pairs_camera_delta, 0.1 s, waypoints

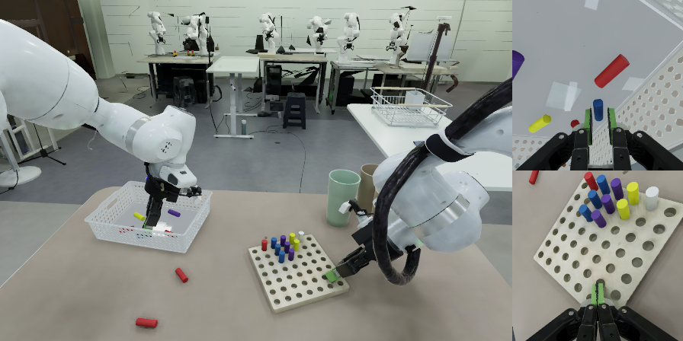R 175 243 676, -66 62 42, 52 -3 85, 0. L -301 161 815, -34 90 27, 28 37 -88, 23. Camera 565, 1 -88 -48

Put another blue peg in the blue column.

R: position x=+0 y=+0 z=+0 | L: position x=-3 y=+12 z=+7 rotation rx=+0.3 ry=+0.1 rz=+0.3 grip=-23
